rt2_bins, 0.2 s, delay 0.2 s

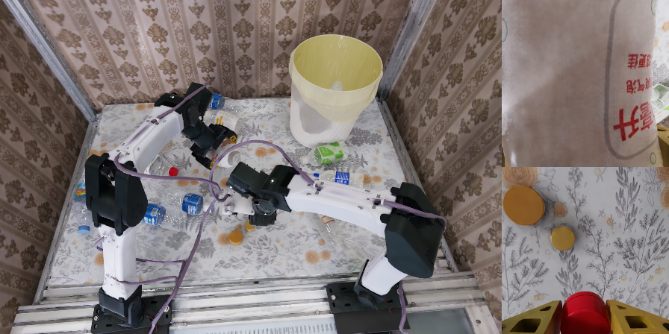R 217 -41 118, 26 12 -96, 96 -12 24, 29. L 398 49 146, 3 -46 -89, 67 -65 36, 73. Camera -117 -11 860, 54 -2 -84, -7 -100 -2

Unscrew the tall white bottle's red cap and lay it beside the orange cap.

0 123 127 109 125 137 125 255 128 128 128 128 128 128 162
